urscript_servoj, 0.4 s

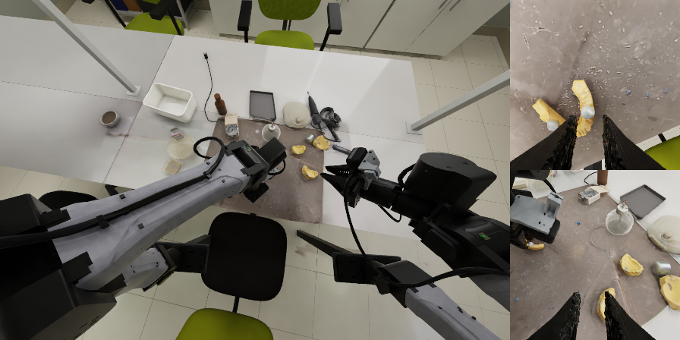R joints 16 61 33 -12 -31 -23, 268 -140 147, 49 68 -55, 81 -59 -1, 23. L joints -45 108 73 -56 0 0, 234 76 33, -3 2 -100, -72 -70 1, 25. Camera 157 47 528, 28 3 -96, 5 -100 -2
servoj([0.2877, 1.0647, 0.5701, -0.2012, -0.5483, -0.3960]) # right
rq_move(192) # right
servoj([-0.7802, 1.8932, 1.2759, -0.9775, 0.0027, 0.0075]) # left
rq_move(188) # left

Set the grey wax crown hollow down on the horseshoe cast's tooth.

rq_move(191) # right
servoj([-0.7807, 1.6175, 1.1927, -1.0397, 0.0040, 0.0074]) # left
rq_move(187) # left
